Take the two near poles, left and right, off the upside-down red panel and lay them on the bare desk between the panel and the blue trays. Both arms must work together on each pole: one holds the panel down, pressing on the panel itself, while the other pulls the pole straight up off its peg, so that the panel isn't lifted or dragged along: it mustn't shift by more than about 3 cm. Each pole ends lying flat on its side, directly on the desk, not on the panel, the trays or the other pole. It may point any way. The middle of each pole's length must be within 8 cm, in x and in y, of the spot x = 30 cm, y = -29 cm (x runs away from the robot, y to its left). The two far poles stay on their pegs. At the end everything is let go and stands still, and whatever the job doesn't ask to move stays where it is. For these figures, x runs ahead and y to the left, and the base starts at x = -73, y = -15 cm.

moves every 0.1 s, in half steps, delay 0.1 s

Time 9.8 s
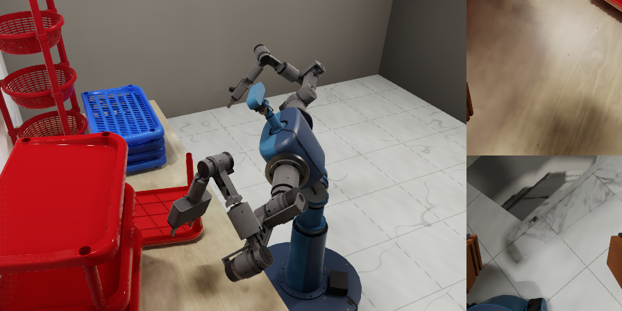C534 R491764741444583500524516596052 L450763520468594515571513569068 E500535

R469528392512456498489 L505500527524518506500
R468528392512456498491 L505500526521518504500
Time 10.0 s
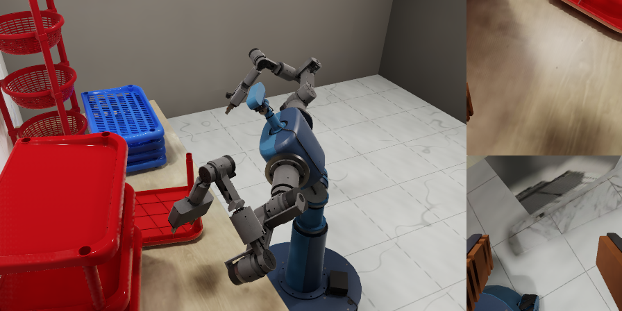C534 R487767730445583494508512599043 L450763523467591525576509565068 E500535

R470528392508458500490 L507500525521518504500
R472526391507462503493 L507500527522518506500
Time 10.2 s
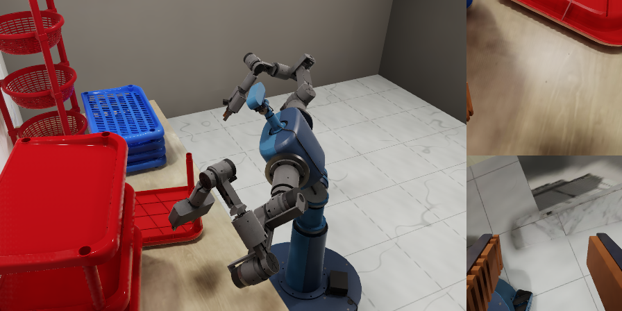C534 R484770718446584489492508599035 L451763525468588534580506560068 E500535

R474524391505466505492 L507500527522518506500
R476524391505470505494 L507500527523518504500
